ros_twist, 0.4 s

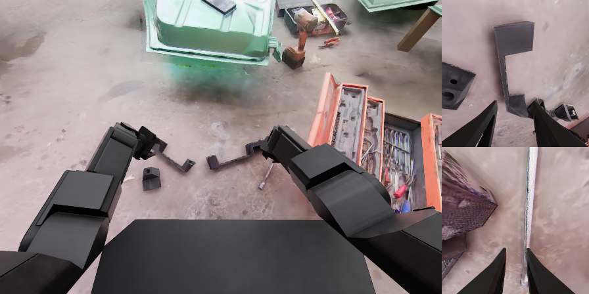R 568 -173 47, 0 1 -100, -51 -86 0, 23. L 577 270 115, 26 -32 -91, 73 -55 40, 43. Base. Camera 219 27 758, 49 0 -87, 0 -100 0

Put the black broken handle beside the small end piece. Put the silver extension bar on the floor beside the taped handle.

right_twist: {linear: {x: -0.022, y: 0.019, z: 0.183}, angular: {x: -0.10, y: -0.08, z: 0.03}}
right_gripper: {position: 0.053}
left_twist: {linear: {x: 0.018, y: -0.007, z: 0.096}, angular: {x: -0.05, y: -0.08, z: 0.03}}
left_gripper: {position: 0.060}
cmd_vel: {linear: {x: 0.000, y: 0.000}, angular: {z: 0.003}}
